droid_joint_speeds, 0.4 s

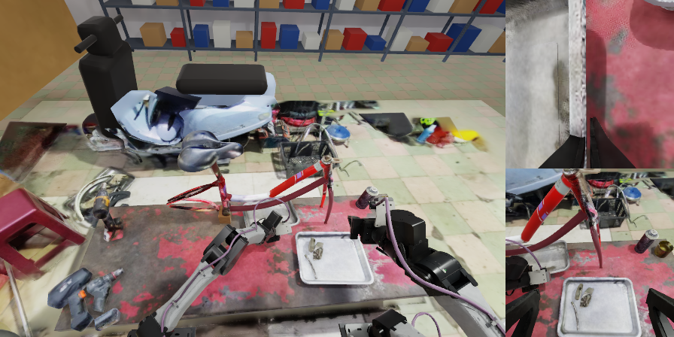R joints 22 52 60 -45 19 12, 277 -299 497, 83 -3 -56, -2 -100 3, 90. L joints -44 167 119 -8 -1 39, 452 -75 51, 41 -37 -83, -91 -21 -36, 2. Camera -44 80 1101, 66 -4 -75, -3 -100 3

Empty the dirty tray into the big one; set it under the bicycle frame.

[0.00, 0.00, 0.00, 0.00, 0.00, 0.00, 0.00, 0.00, 0.10, 0.08, 0.01, -0.06, 0.05, 1.00]
